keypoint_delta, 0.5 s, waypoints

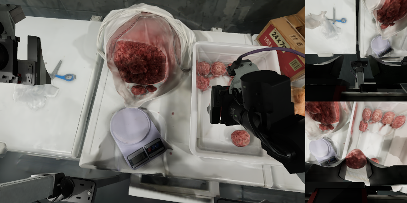R 197 483 175, -12 74 66, 99 4 13, 57. L -305 381 220, 8 88 46, 99 -2 -14, 87. Camera 691, 0 93 37, 100 0 0

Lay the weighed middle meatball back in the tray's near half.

R599602521560496530550493483 L500500500
